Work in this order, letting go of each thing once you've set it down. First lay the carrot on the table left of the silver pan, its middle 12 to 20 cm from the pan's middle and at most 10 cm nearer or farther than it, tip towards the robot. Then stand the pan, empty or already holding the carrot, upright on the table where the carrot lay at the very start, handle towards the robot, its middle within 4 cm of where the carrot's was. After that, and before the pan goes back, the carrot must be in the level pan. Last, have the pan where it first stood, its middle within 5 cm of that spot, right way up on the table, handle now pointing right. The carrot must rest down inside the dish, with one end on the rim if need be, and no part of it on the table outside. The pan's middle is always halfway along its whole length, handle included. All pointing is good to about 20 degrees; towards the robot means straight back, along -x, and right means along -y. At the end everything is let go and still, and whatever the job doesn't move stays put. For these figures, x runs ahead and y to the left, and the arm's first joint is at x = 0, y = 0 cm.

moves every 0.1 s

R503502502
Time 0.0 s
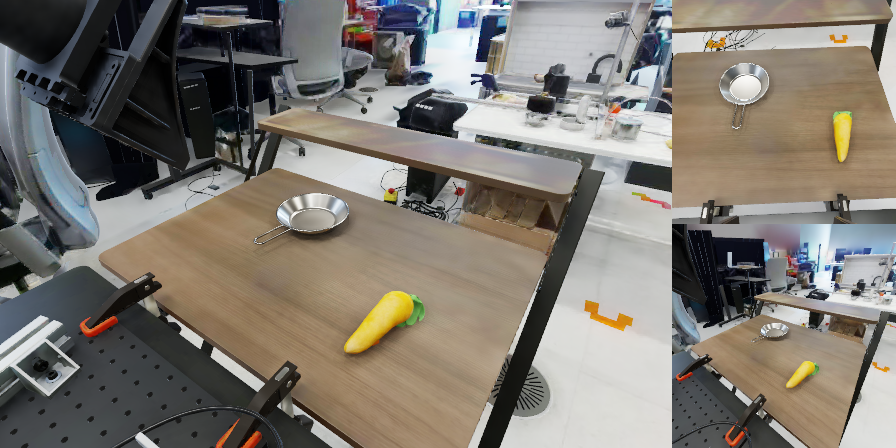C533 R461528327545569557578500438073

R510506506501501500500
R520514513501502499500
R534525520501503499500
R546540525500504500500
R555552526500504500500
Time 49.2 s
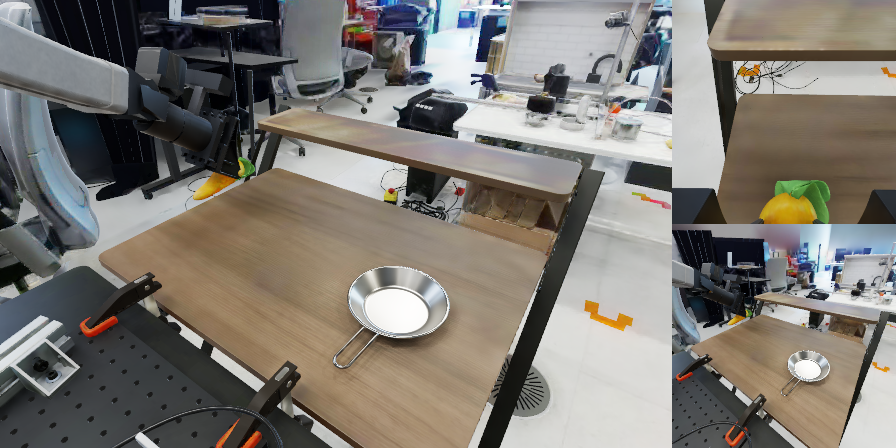C533 R450576418546558567582500443029

R498506499
R498507499
R499507499
R499506499
R499506500
R499506500
R499506500
R499508499
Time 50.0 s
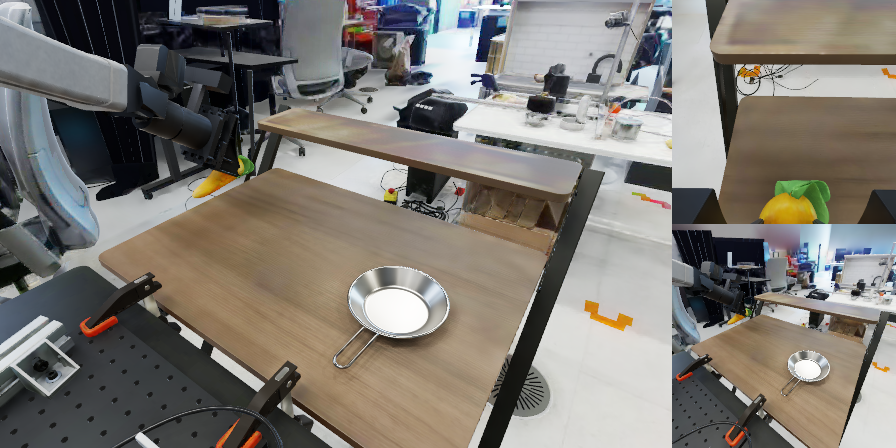C533 R450575418546558567582500443029

R499509498
R500509498
R500509499
R508509495497500500490
R530509485494499500490
R561509469491499501490
R594508448488498503490
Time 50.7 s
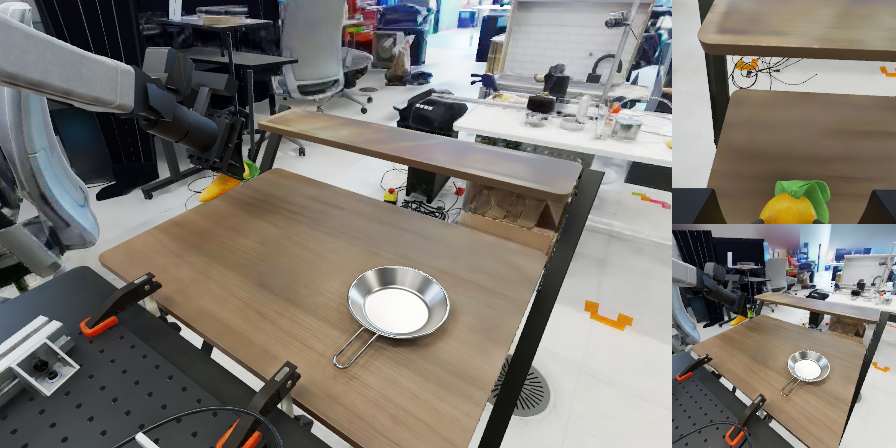C533 R456577414546561565583496444029

R621506424486498505490
R591502436489498505490
R582494425491495506490
R570482421494490507490
R565475410497486509490
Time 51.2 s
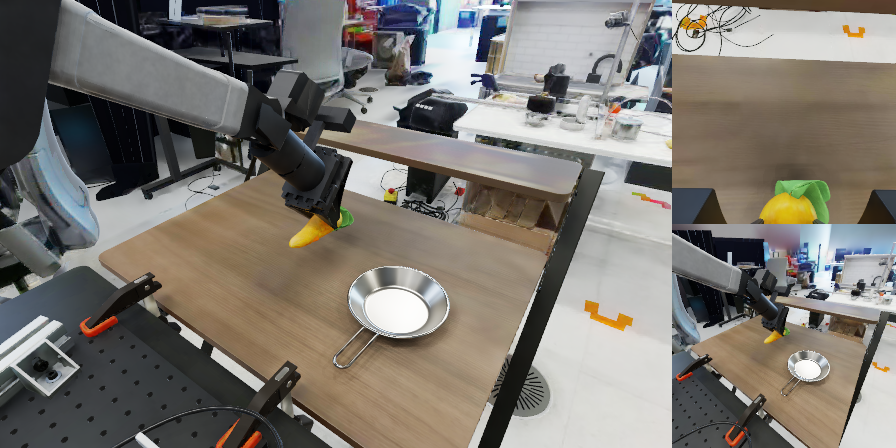C533 R498584382543575550581492442029

R568470401500488508490
R564470399502491507490
R542474417503491506490
R514478450504490504490
R491482485504489503490
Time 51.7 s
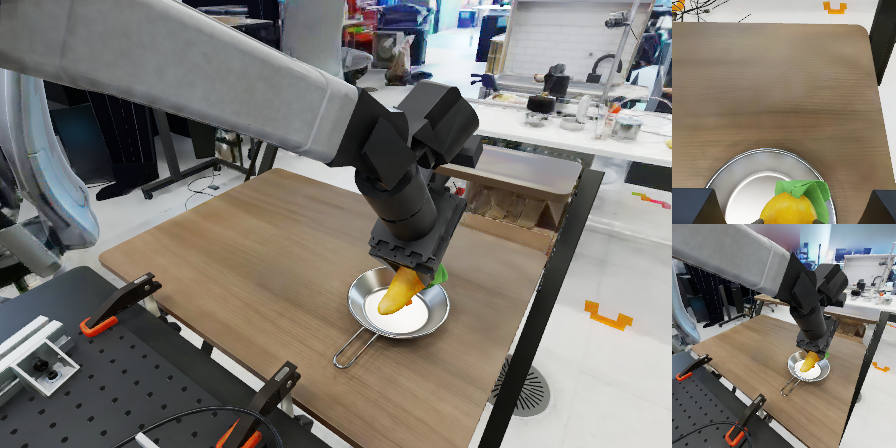C533 R524580344538579549581497442029

R481483505505489503490
R484482509505492502490
R488481506505495501490
R492480503505497500490
R493480503505497499490
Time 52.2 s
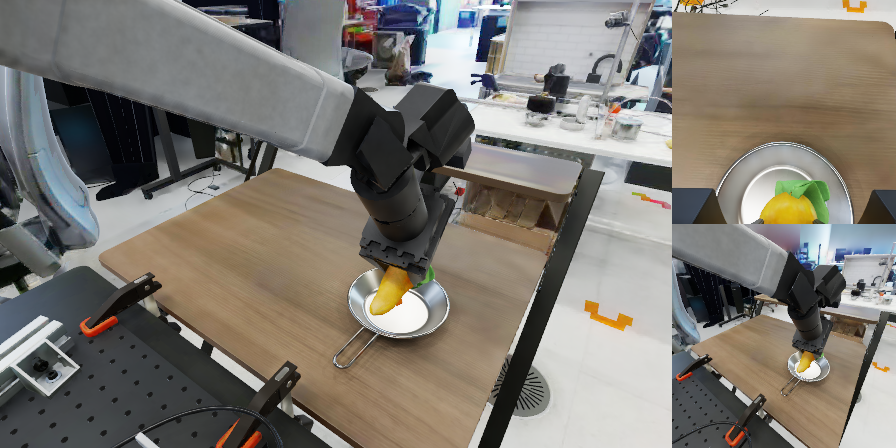C533 R520580346532579552585501447029

R495481503504498499490
R498485503503498499490
R500492502
hold
R500503499
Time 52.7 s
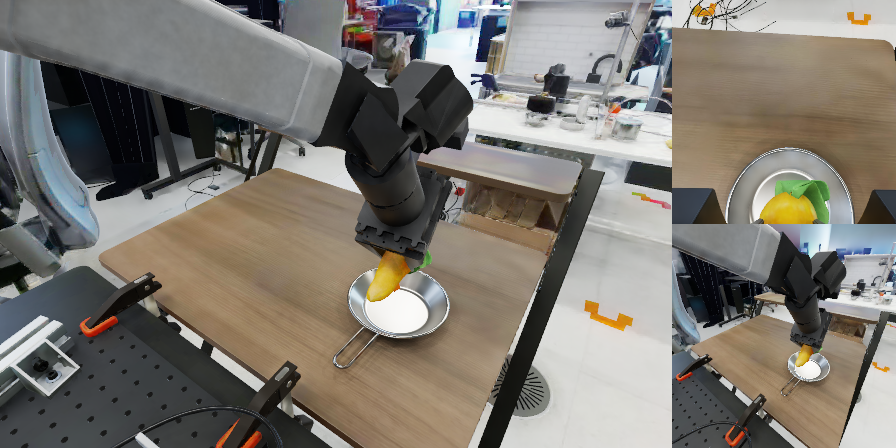C533 R520575347532577556586502449029

R501503499
R501503498
R501503499
R501503499
R501503499
R501502499
R501502499
R501502499
R503510501
R505519503
R506526505
R507532507
R509534508
R509527508
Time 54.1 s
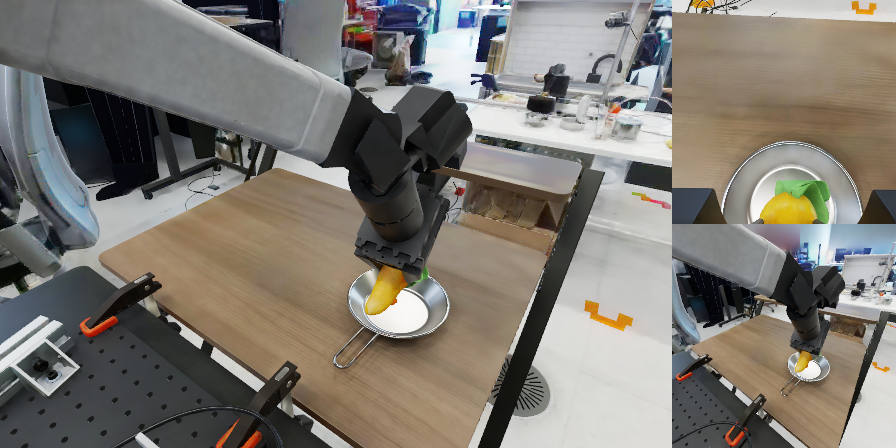C533 R519582347529579554586503449029

R510520509502501497490
R511515510503501496490
R512516511503501496490
R509520510502501497490
R507521508
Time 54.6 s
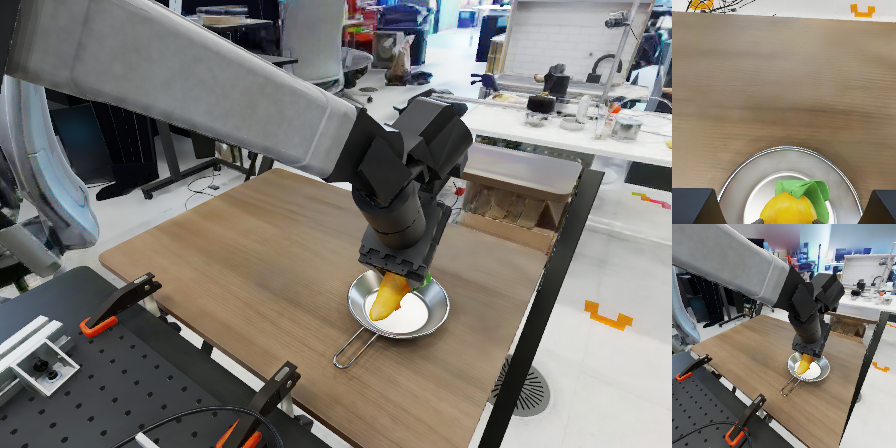C533 R521584348530578555586502449029

R507520508
R507519508
R507517508
R506515508
R506513508
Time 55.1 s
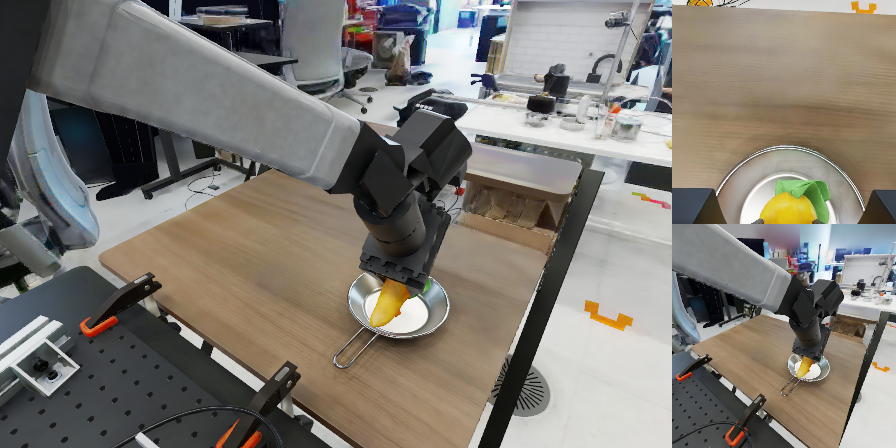C533 R521587348530578555586502449029

R506512508501501498528
R506512507501501498528
R506512507501501498522
R505510506
R504504505
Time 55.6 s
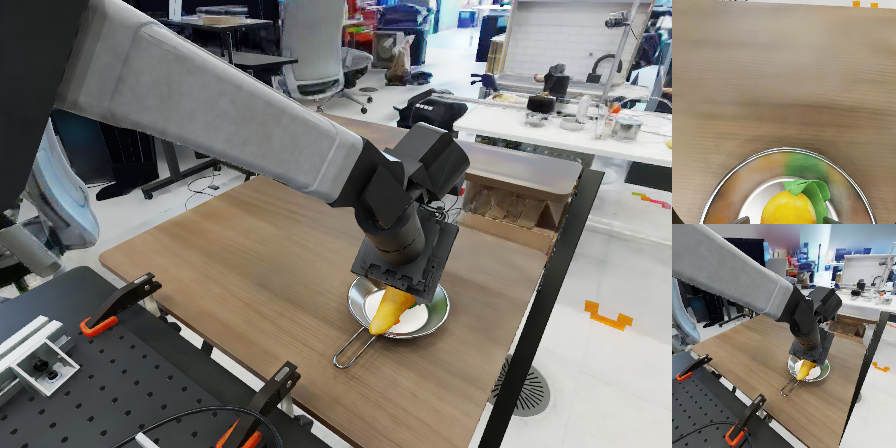C533 R521590349530578555586502449056

R504498504
R505495502
R504496500
R502498499
R500500497
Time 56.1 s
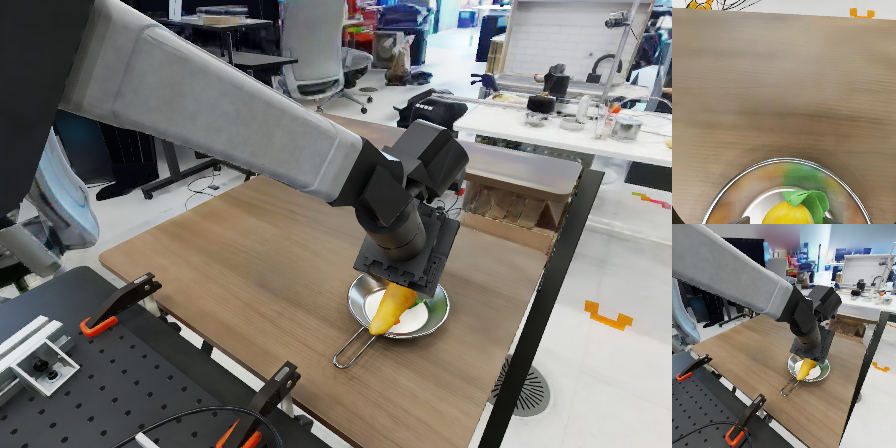C533 R522590350532577556586501449056

R499501497
R499501498
R499500498
R499501498
R499501498
R499501498
R499500498
R499500498
R499501498
R499501499
R499501499
R497490496
R495479493
R492471490493499497500
R489461489488497493500
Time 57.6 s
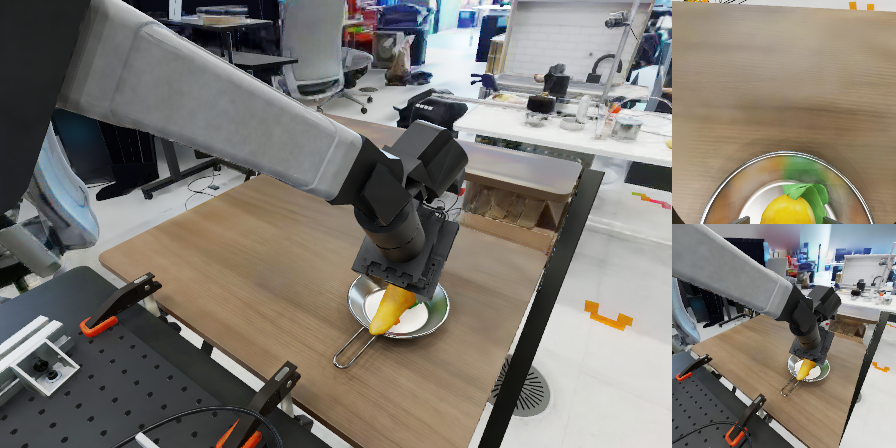C533 R522589348532579553586500448056

R485455489482496489500
R481451493480494485500
R474458496478494484500
R471467495476494484500
R468479491474495485495
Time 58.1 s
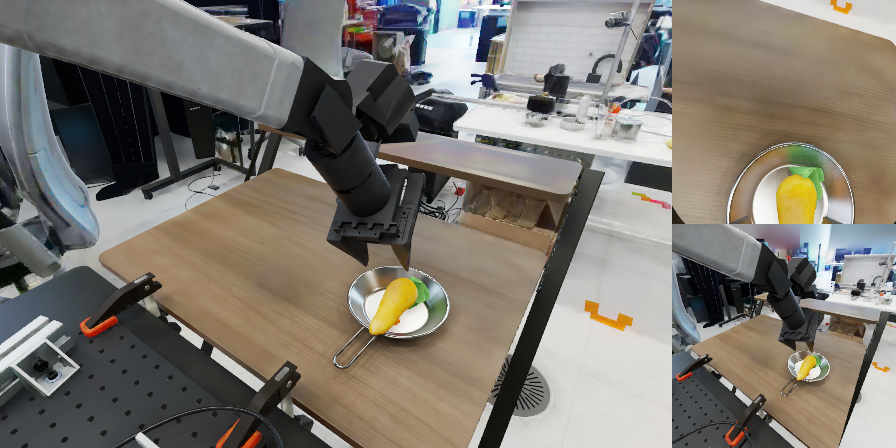C533 R515577350543583537586475456055

R467489486473496486495
R467494484472497487494
R468493484472497486500
R470490486474497485493
R473491487475497485500
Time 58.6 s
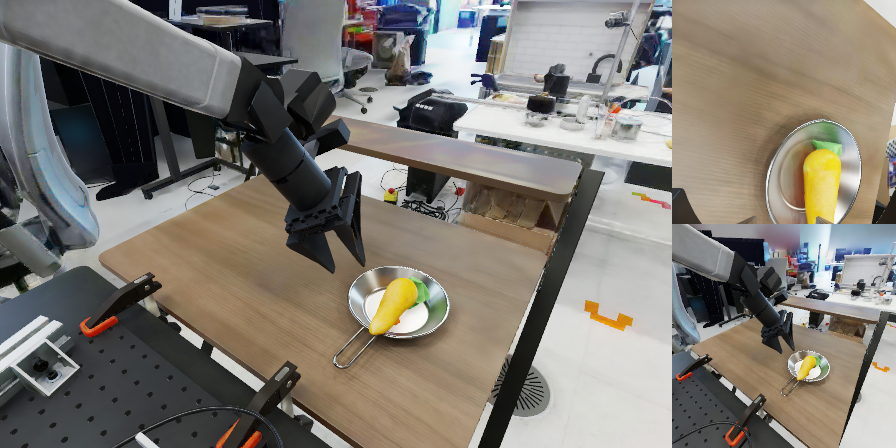C533 R503579350553584515583453471045

R481491486481498489500
R490495487483498490500
R496502486484498491500
R497508486483498492500
R497514487484498494500
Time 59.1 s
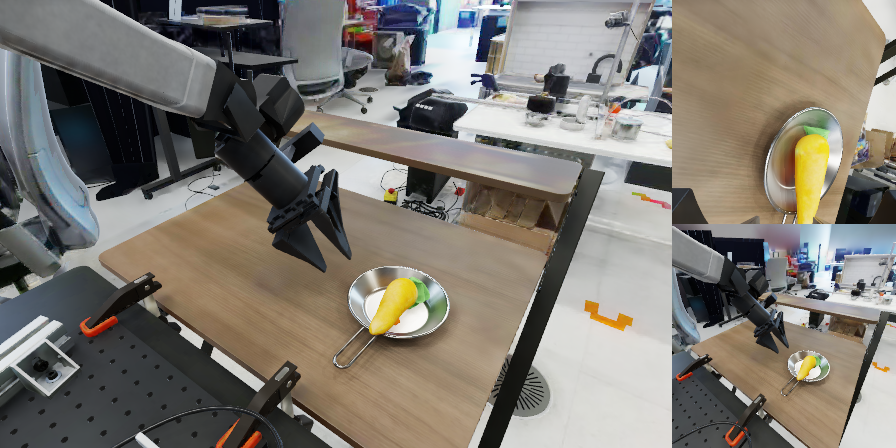C533 R499577349564576501575437483041

R494517491487497497500
R495518493489497498500
R497516494490497498500
R500517494491498498500
R500519496491497498500
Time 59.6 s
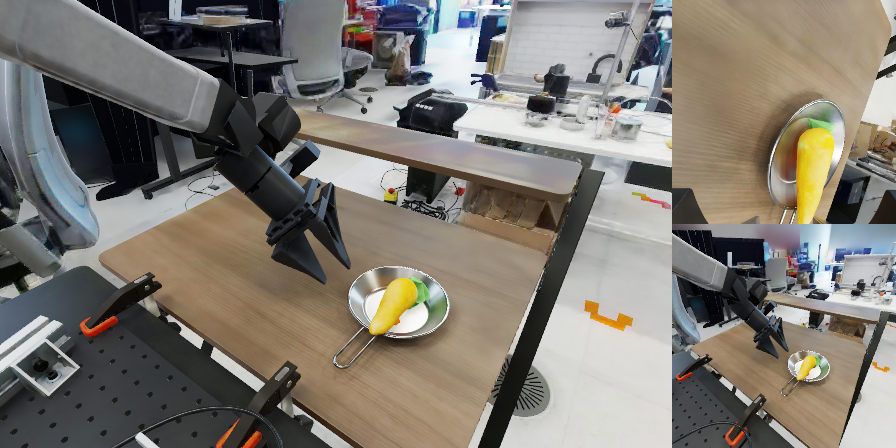C533 R499580347567574494574433490041

R499516498493497499500
R499511501496497499500
R499507502498497499500
R499506503498498499500
R498506502498498499500
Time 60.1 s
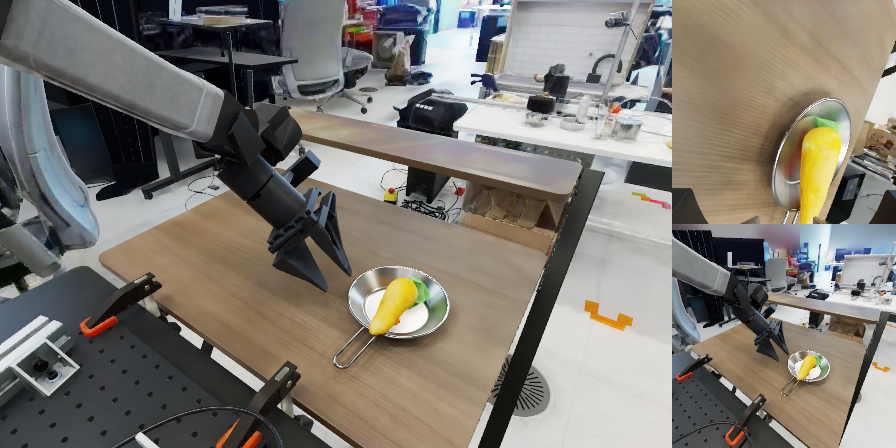C533 R500582346567574492573432493041

R498506502498498500500
R498506502
R498506501
R499504500
R499503499
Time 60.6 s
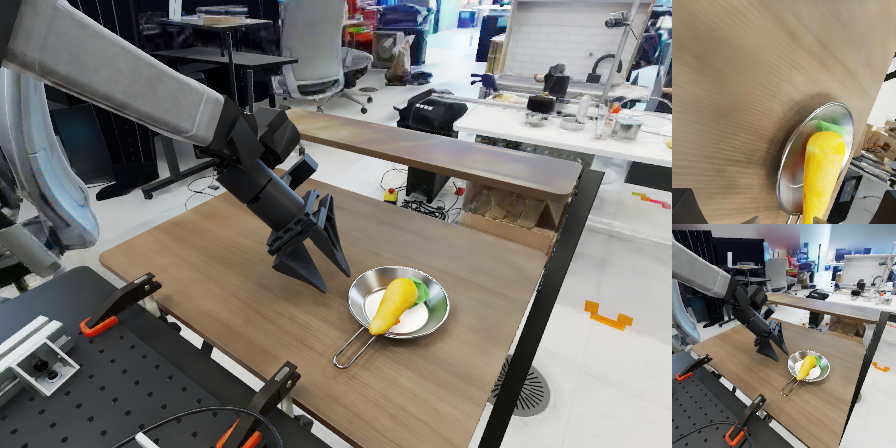C533 R499583347567573493573432495041

hold
hold
hold
hold
R504506500
R508513500
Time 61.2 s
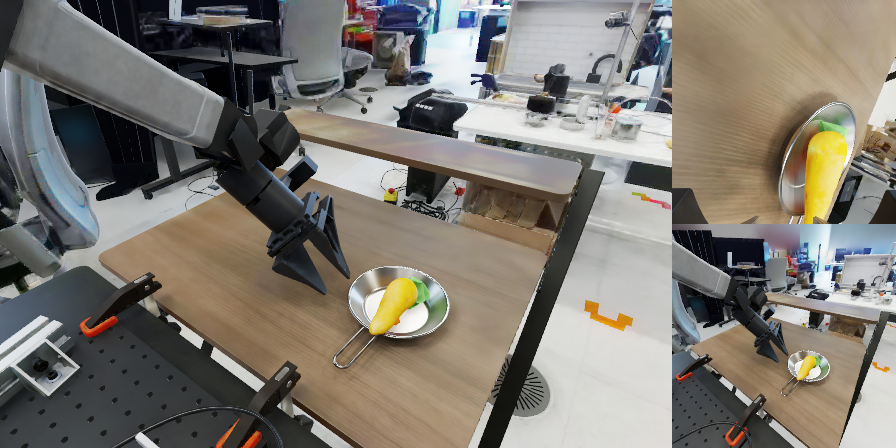C533 R499584347567574492573432495041

R511516500
R514515499
R515509501
R514502502
R516499502503501499491
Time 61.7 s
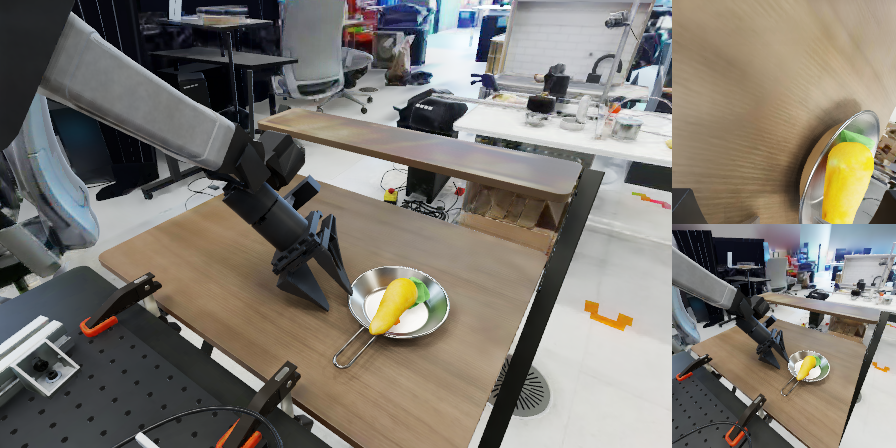C533 R500591346567574491574433499039

R516498503504501499491
R517499504504501499495
R516498504504501499500
R516498504504501499492
R517499503504501499493
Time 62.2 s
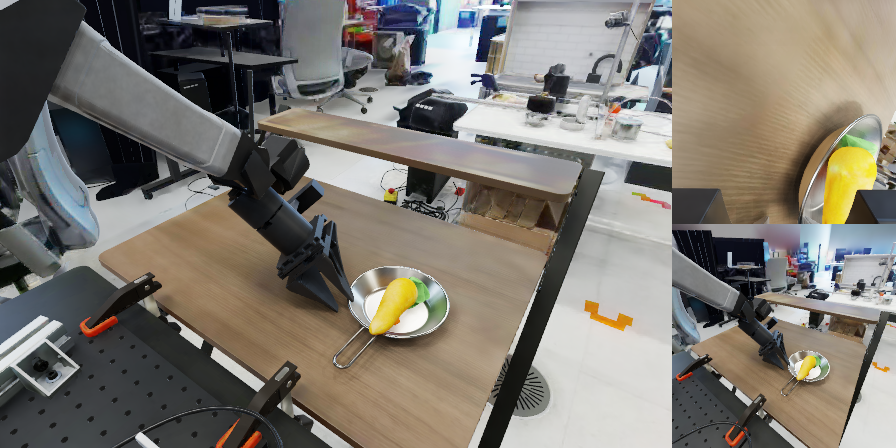C533 R502592346567573491574432499025

R515498503504501499500
R513496504504501500500
R511497504504501500500
R511497504504501500500
R511497503504501500500
R511497503504501500500
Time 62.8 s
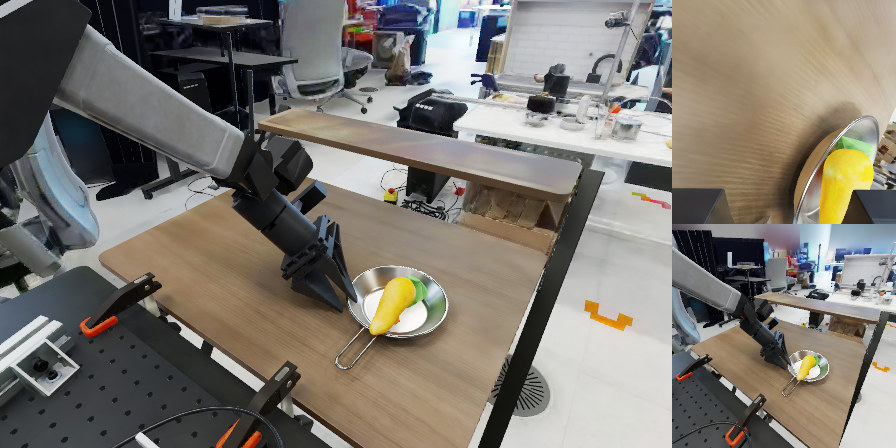C533 R504592346568573491573432499024

R509497503504501500500
R506498503503501501500
R501498504
R498499505
R496500501
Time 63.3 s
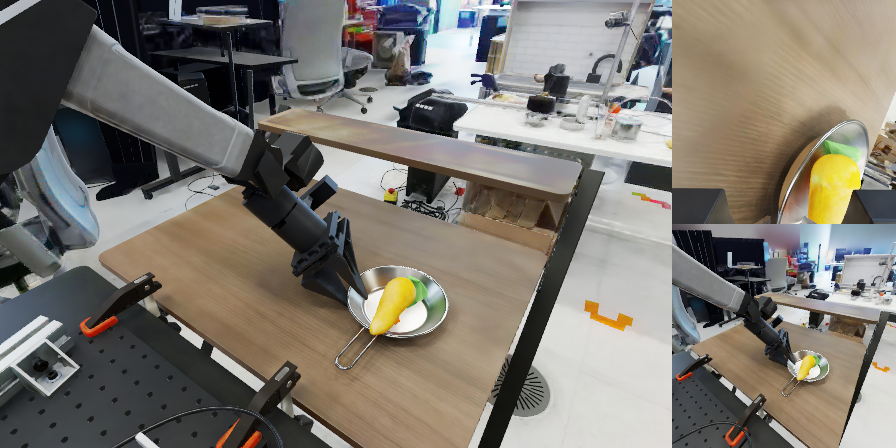C533 R507592347568573493573432495024

R496501500
R496501499
R497500498
R498500498
R498500497
R498500497
R498500498
R499500498
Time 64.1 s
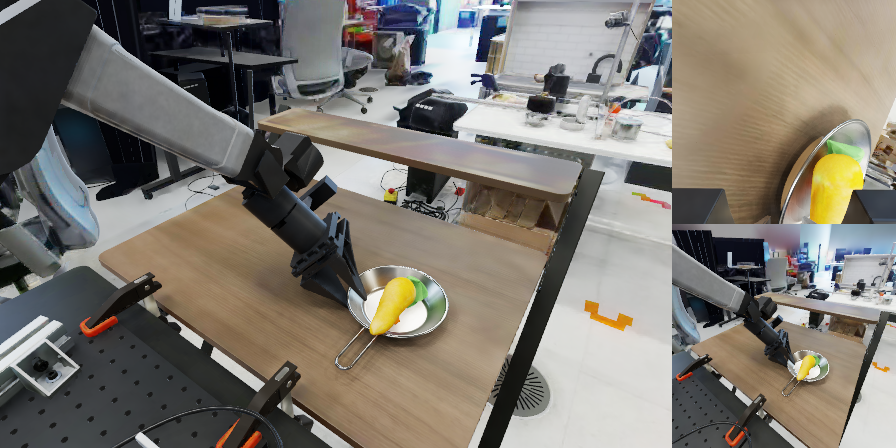C533 R506592346567574493573432495024

hold
hold
hold
hold
R499500500500500499487
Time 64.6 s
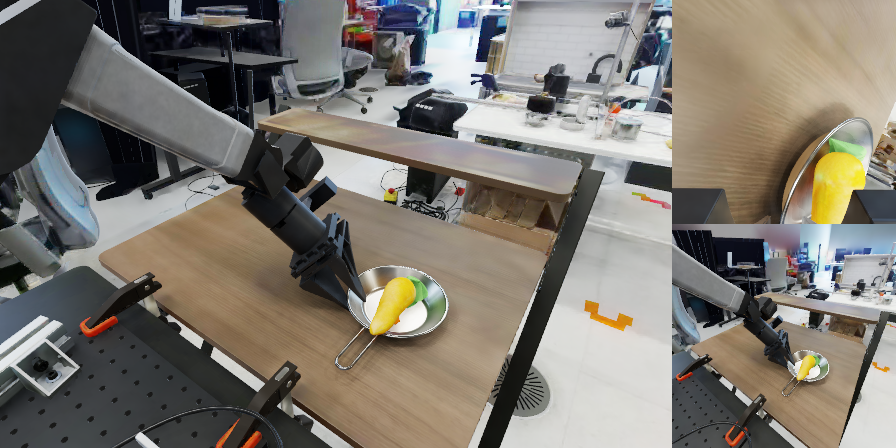C533 R506592346567574492574433495020

R498501500500500499487
R499501500500500499492
hold
hold
hold
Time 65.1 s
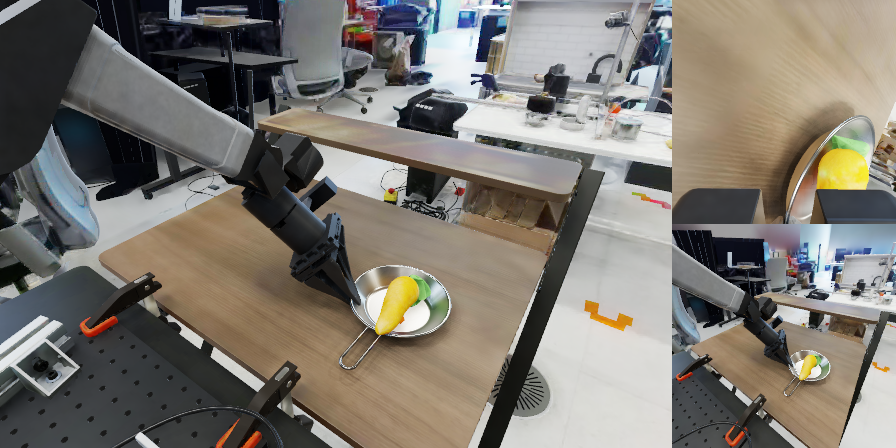C533 R506592346567574492574433495005

hold
hold
hold
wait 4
R500499501500500500495
R500499501500500500495
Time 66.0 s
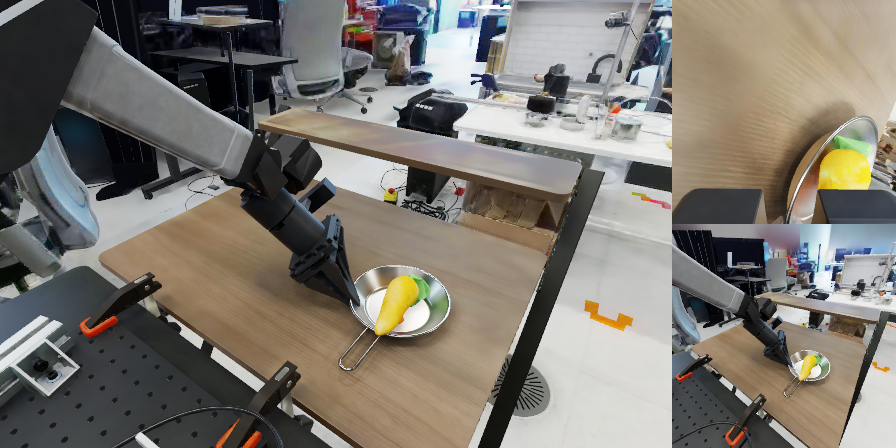C533 R506592346567573492573432495004

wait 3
R499495500500500499496
R499490499
R498484498500500498496
R497477497500500497496
R497472497501500496496
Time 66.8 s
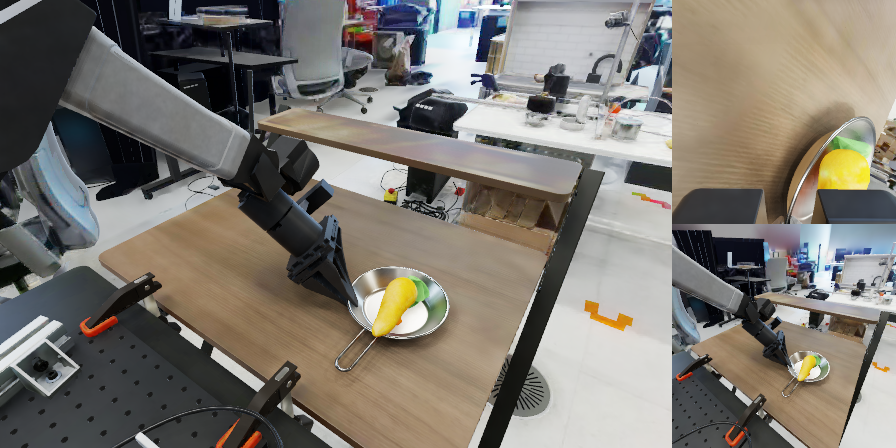C533 R505592345568573491573432497004

R498466498502500495496
R500463499502500495496
R503461500503500494496
R504464500503500494497
R504468500502500495497
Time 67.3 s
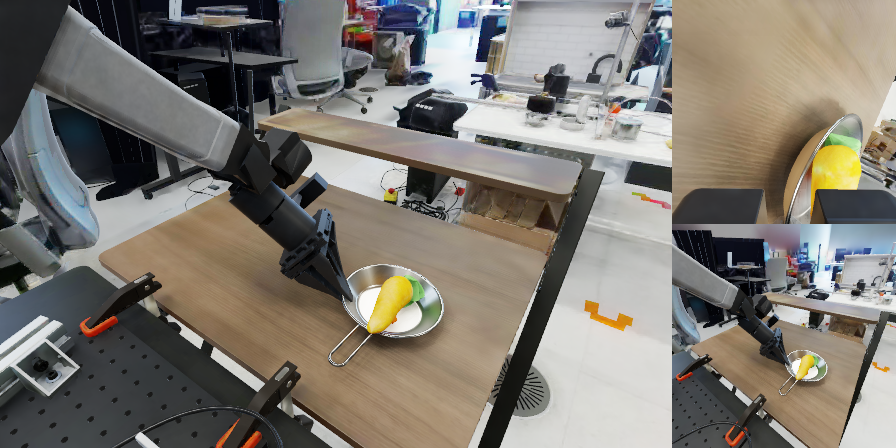C533 R503589344569572491572431497004

R504472501502501495497
R505473501502500495497
R505473501502500495497
R505473501502501495497
R505475501502500495497
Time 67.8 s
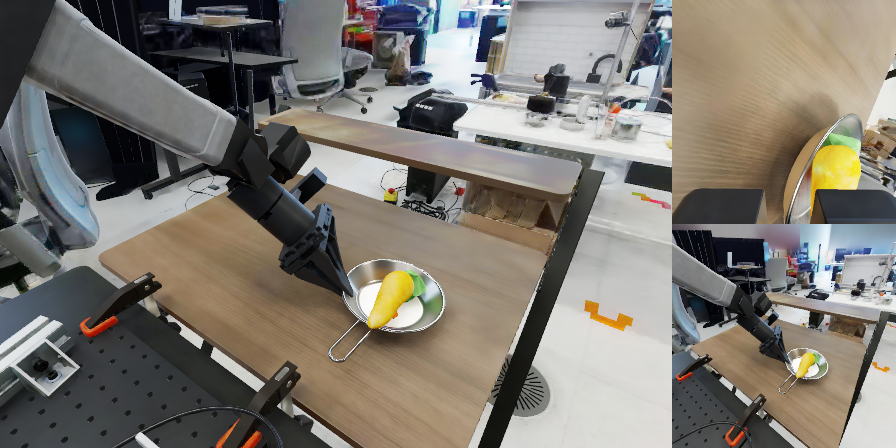C533 R504586344570571492571429496004

R504481501501500497497
R502491500
hold
R500505499
R500505499
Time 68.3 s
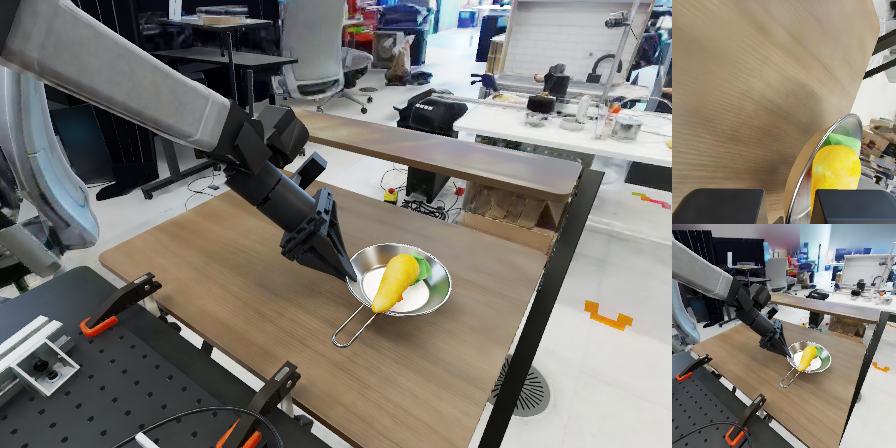C533 R505581345572569493569427495004

R500505499
R499505499
R499505499
R500504499
R500504499
R500504500
R500504500
R500504500
R500503501
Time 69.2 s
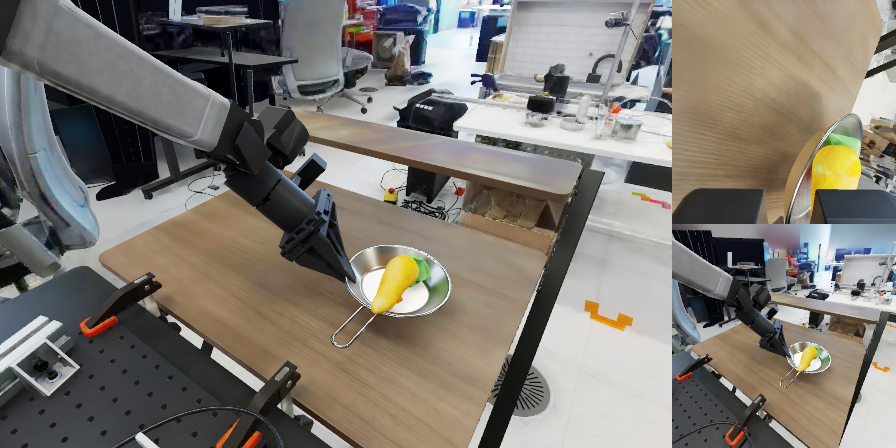C533 R504581345572569492569428496004

R501503501
R496503508500493500497
R491503516500485500497
R486503522501478500497
R481501528503474501497
R483489536506472500497
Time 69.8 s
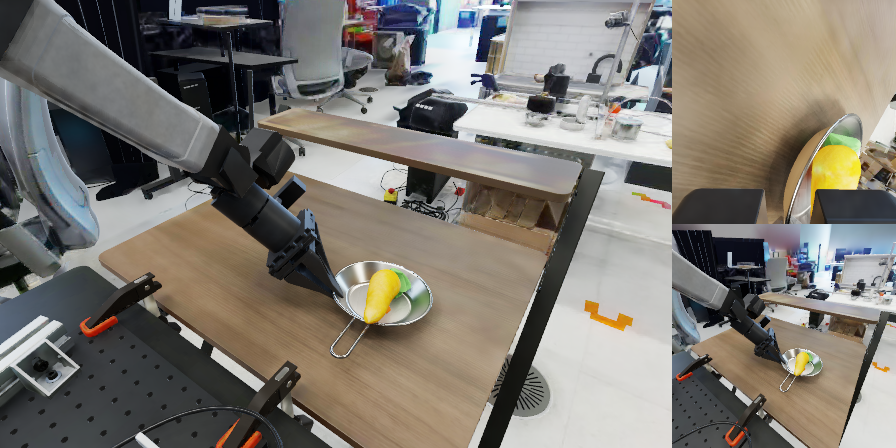C533 R499588345569573498572432515004

R488476543511471497497
R490470546513470497497
R488473544512470497497
R486477542511470498497
R484479541510470498497
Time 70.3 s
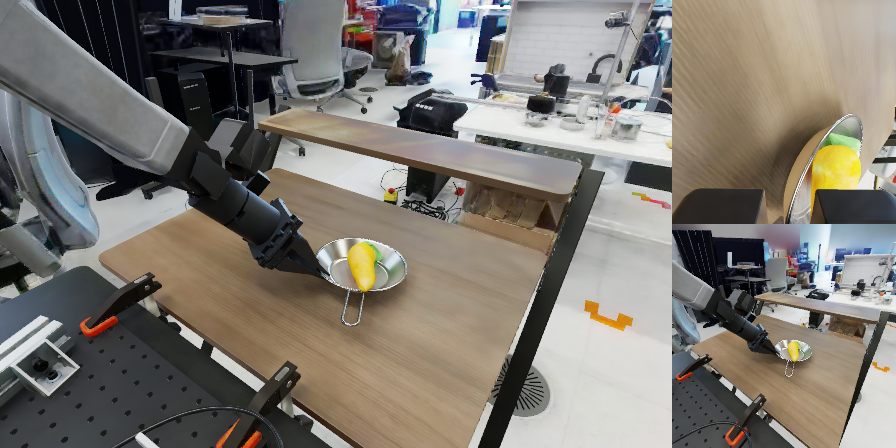C533 R495587356564574522565433535004

R482479540509469498497
R482476541510469498497
R481474541510469498497
R481473541511469498497
R480473541511469498497
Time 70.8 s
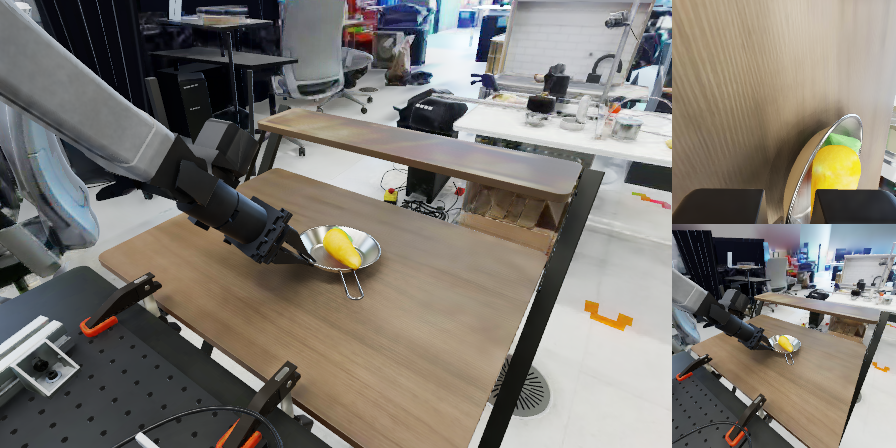C533 R489588365550576542553435554004

R479474540510469498497
R478474540510469498497
R477473539510469498497
R477474538510468499497
R477474538510468499497
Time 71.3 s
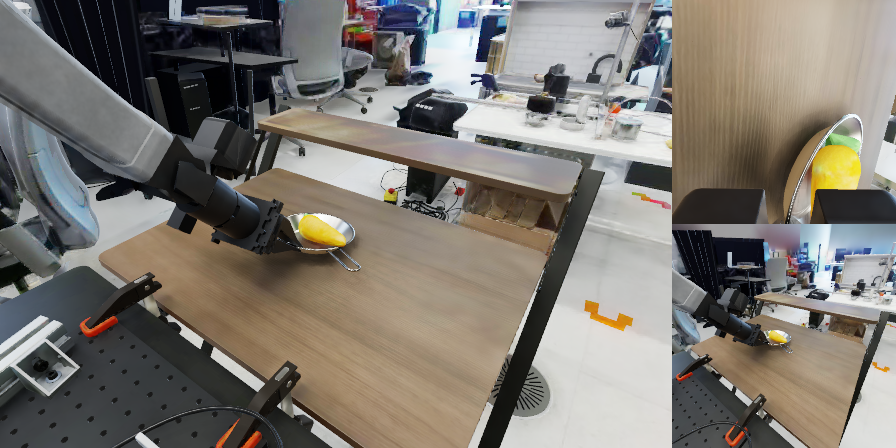C533 R483588375532576557534435568004

R478476537510468499497
R480478538510469499497
R483484537510473499497
R487492533508478499497
R489504523505483500497
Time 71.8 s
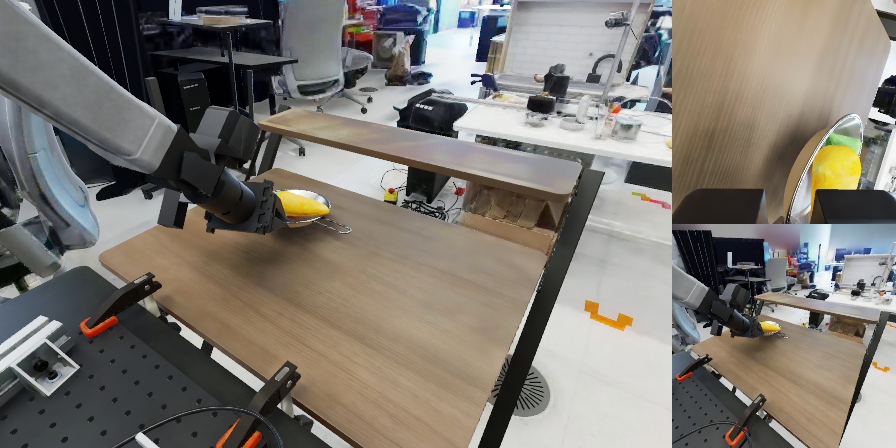C533 R477585386513572568513430571004

R491513515503489501497
R493513510503493502497
R496507511504495501497
R498501513506496500497
R499500513506496500497
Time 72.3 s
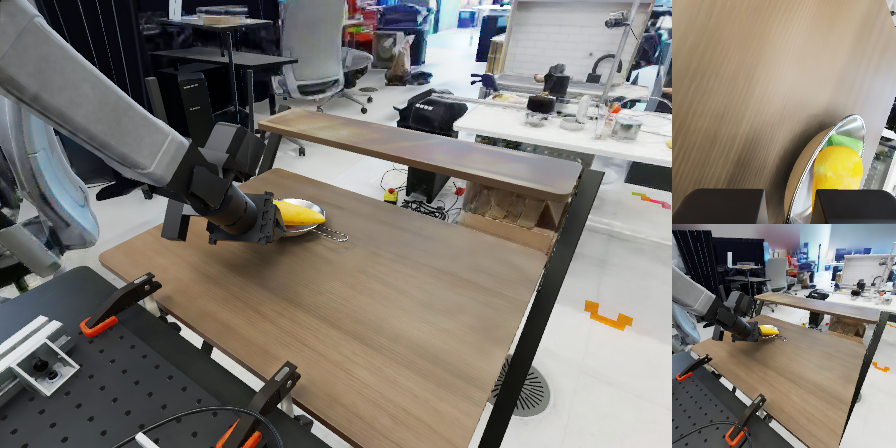C533 R476590387509573568509432572004

R499503511506497500497
R499505510505497501497
R498505509505497501497
R498504508504497501497
R496503507504497501497
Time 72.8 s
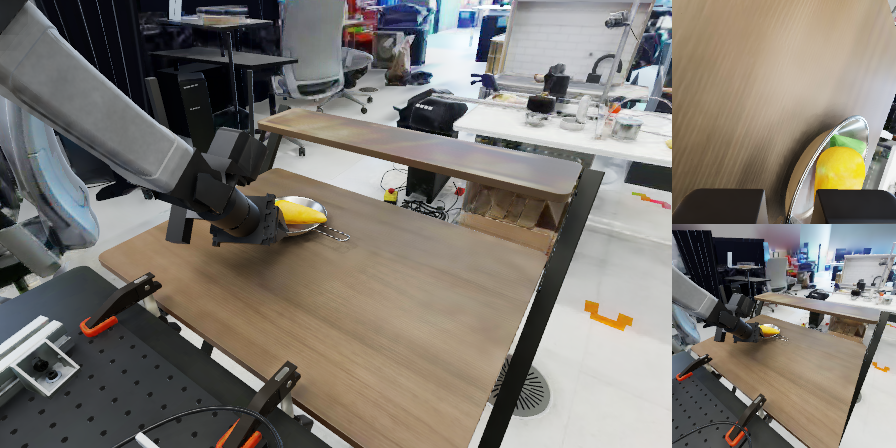C533 R476591389509572569508430571004

R496502506503497502497
R496502505503497502497
R497502505503498502497
R496502505503498502497
R496502504503498502497
R497502503502498501497
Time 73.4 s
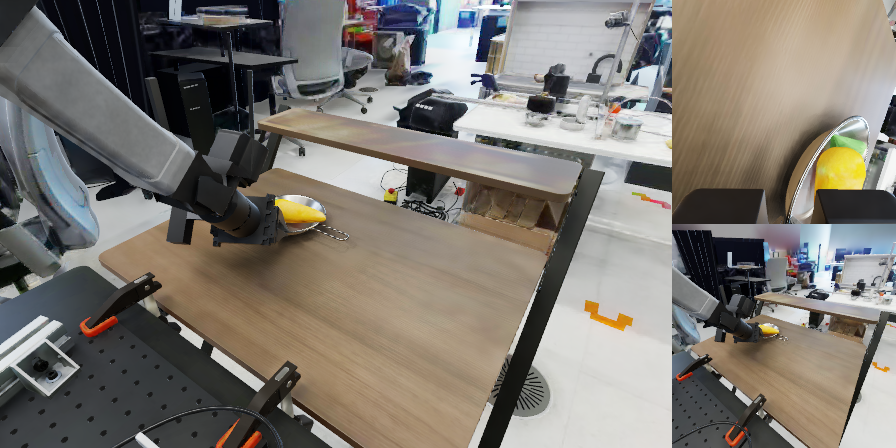C533 R476592390508571570508429570004

R498501502
hold
hold
R500501499500500500514
hold
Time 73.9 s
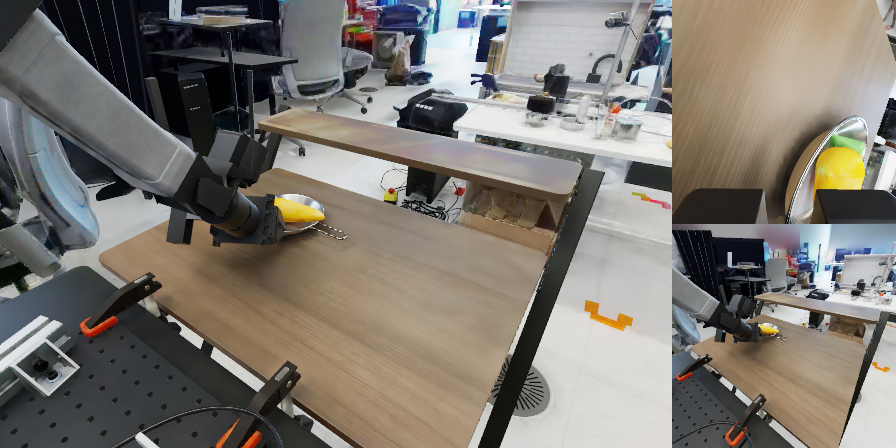C533 R475592391506570571507428569012

hold
R501501498500501500488
R501501498500501500490
R501501498
R501501498
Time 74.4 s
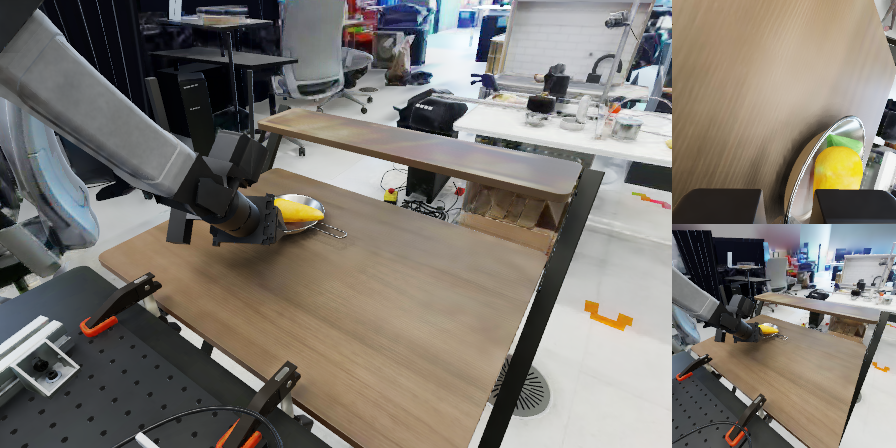C533 R475592391506569572507428569005

R501501498
R501501498
R501500499499501500507
R501500499499501500507
R501499500499501500514
R501498501499501500510
R500492496499501500508
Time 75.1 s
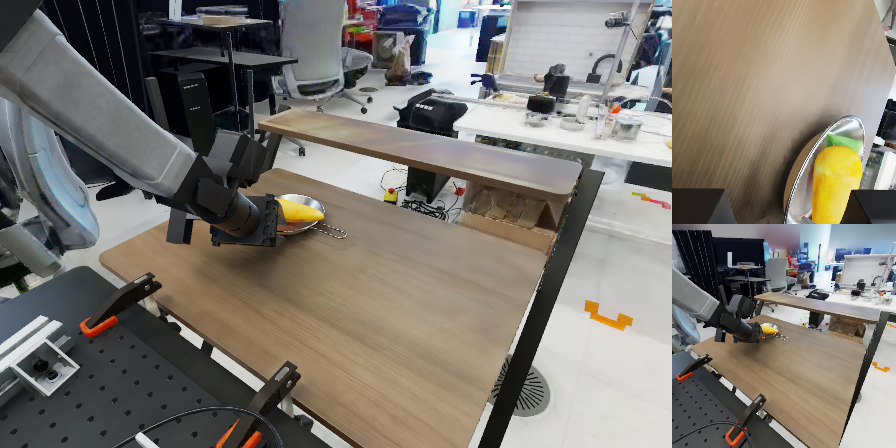C533 R475592391506569572507428569023

R500487491
R499478483499501500505
R499466476500502500505
R500453474500504500514
R502445477501505499510
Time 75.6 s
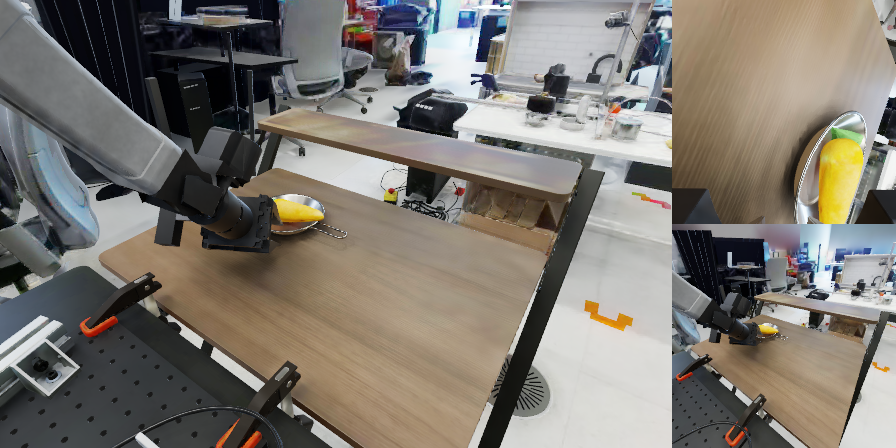C533 R474587385507570571508429570036

R503444482501505499507
R501450483500506500500
R501463482497506501500
R500473480496506502500
R501484481495505502500
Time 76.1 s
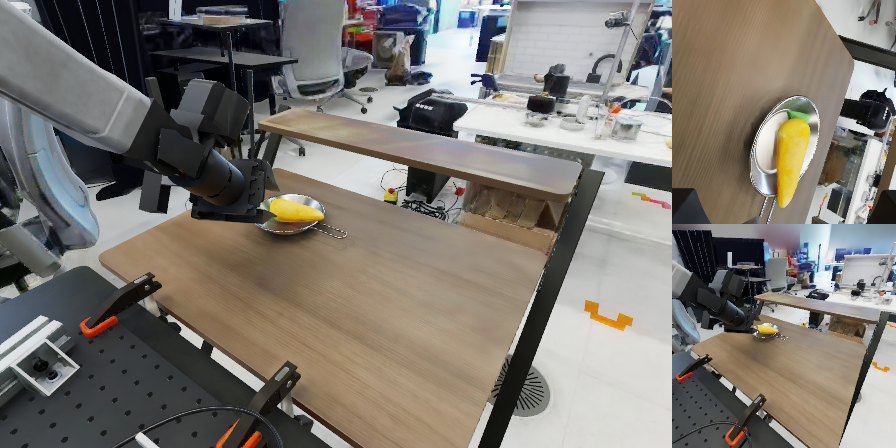C533 R474573384509567574509425566039

R501488483495505501500
R502490485495504500500
R502489486496504500500
R502488488497504500500
R502487488497504500500
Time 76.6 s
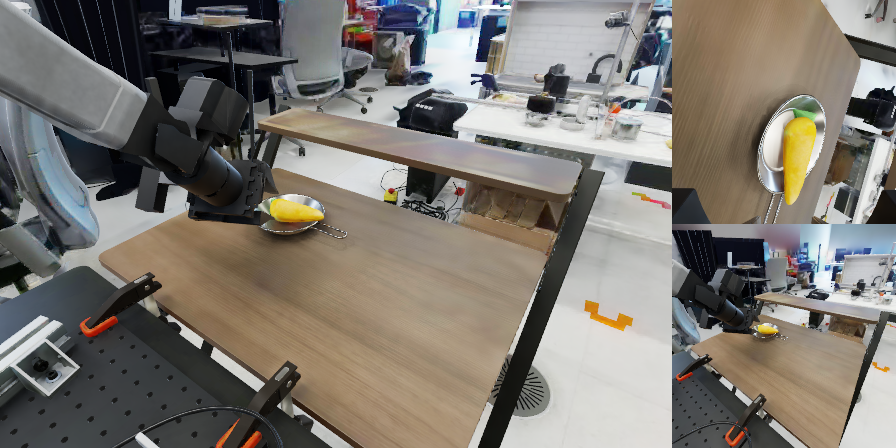C533 R474573382509569572511428568039

R502487490498503499500
R502492493
R501499495
R500506496
R499507497
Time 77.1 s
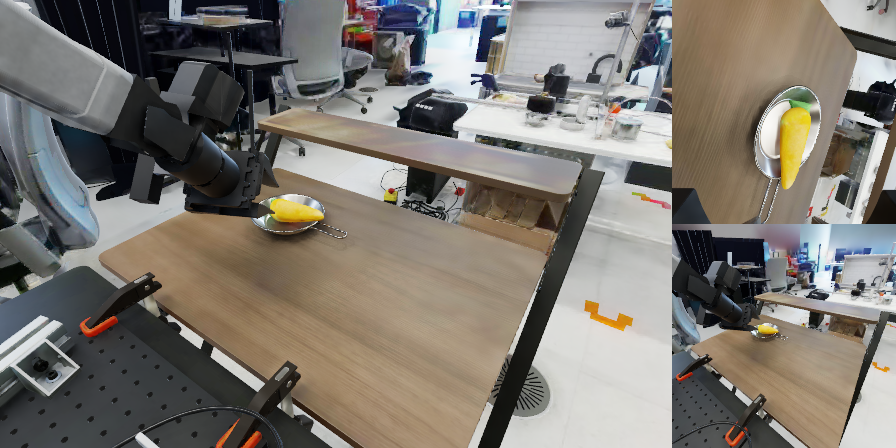C533 R474569380512570571512428569039

R499504500
R500501502
R500500502
R500501502
R500501502
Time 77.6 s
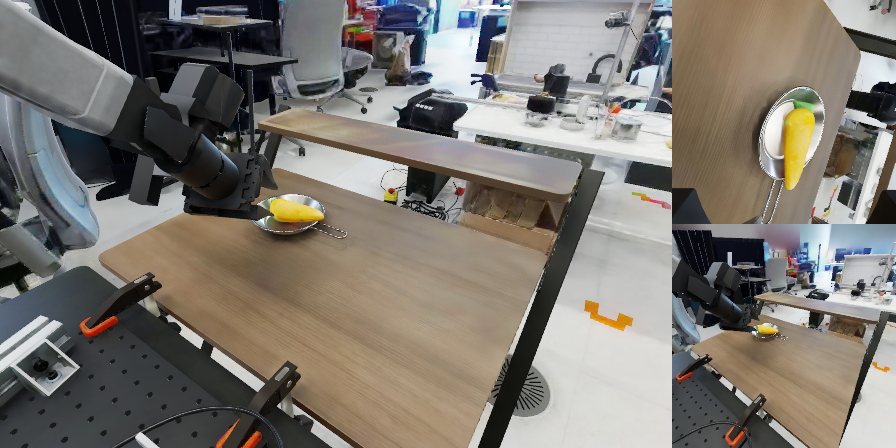C533 R474570379512570570512429569039

R500500502
R500500502
R501500502
R500500502
R500500502
